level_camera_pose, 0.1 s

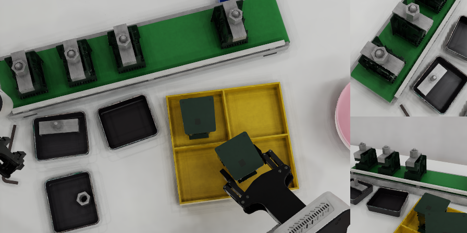R 105 863 136, -50 53 68, 79 -4 61, 53. L -244 832 155, 16 97 18, 74 0 -67, 25. Camera 950, 0 97 24, 100 0 0
R526716284450553568579496561053 L439708289516597518574500433025

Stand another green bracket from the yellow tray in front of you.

R526713285451561563579500561049 L439708289516597518574500433024
